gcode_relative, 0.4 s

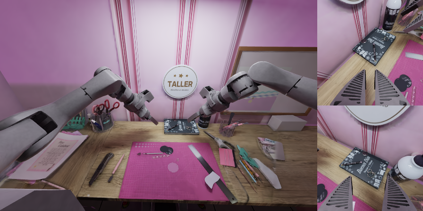R 375 -189 141, 52 24 -82, 45 -89 3, 95. L 371 55 114, 34 -46 -82, -81 -58 -1, 25. Base. Camera -238 26 585, 86 1 -51, 1 -100 0

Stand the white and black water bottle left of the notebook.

T1 G91 G1 X-36.6 Y-52.7 Z24.9 A5.0 B-13.1 C-10.3 S96.4
T2 G91 G1 X-45.5 Y91.0 Z19.7 A-2.7 B-1.9 C-1.8 S25.6
M100 (base) 0.3 0.0 -0.1
